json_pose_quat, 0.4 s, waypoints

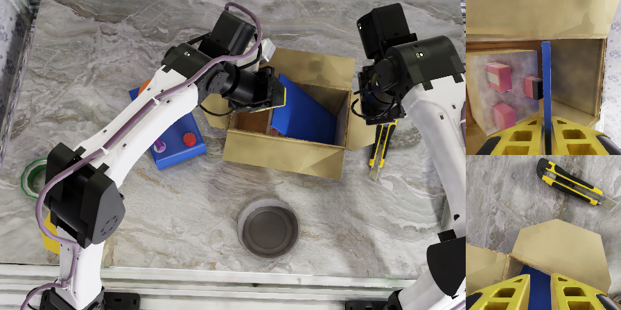R 369 -228 225, 29 -11 -95, -95 -13 -27, 14. L 386 -60 186, 8 -69 -72, -11 -72 69, 3. Camera -3 -5 935, 35 3 -94, 4 -100 -2
{"right": {"position": [0.369, -0.228, 0.225], "rotation": [0.057, -0.737, 0.658, -0.145], "gripper": 0.014}, "left": {"position": [0.386, -0.060, 0.186], "rotation": [0.373, 0.926, -0.036, 0.056], "gripper": 0.003}}

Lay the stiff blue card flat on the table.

{"right": {"gripper": 0.060}, "left": {"position": [0.390, -0.026, 0.352], "rotation": [0.503, 0.861, -0.019, 0.070], "gripper": 0.000}}
